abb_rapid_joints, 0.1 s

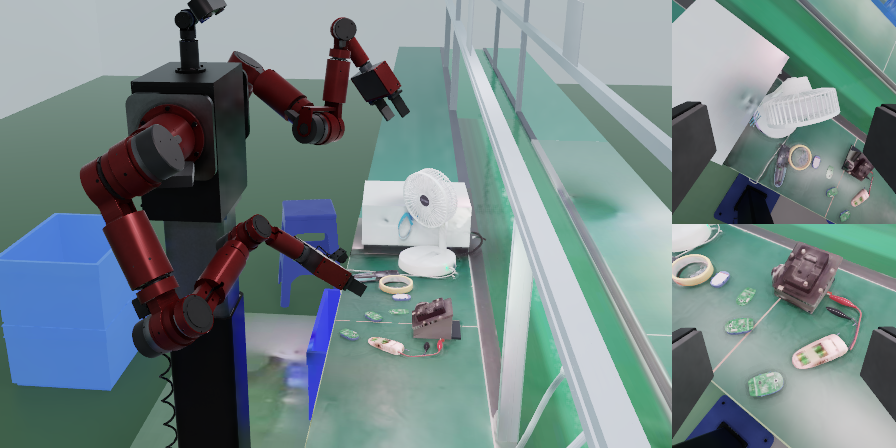R joints 120 -73 16 113 -3 -66 -131, 380 -144 157, 65 45 -61, 57 -82 0, 78. L joints -148 -117 94 -116 37 138 -21, 462 406 431, 56 3 -83, 49 -81 31, 78. Camera 516 -1774 893, -10 93 -34, 99 10 0
T_ROB_R: MoveAbsJ [120.0,-72.8,16.2,112.9,-3.4,-66.3,-130.9], vmax, fine, tool0;
T_ROB_R: g_MoveTo 77.6;
T_ROB_L: MoveAbsJ [-148.3,-116.7,93.7,-116.3,37.4,138.3,-21.4], vmax, fine, tool0;
T_ROB_L: g_MoveTo 77.8;

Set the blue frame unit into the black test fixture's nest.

T_ROB_R: g_MoveTo 73.3;
T_ROB_L: g_MoveTo 77.6;
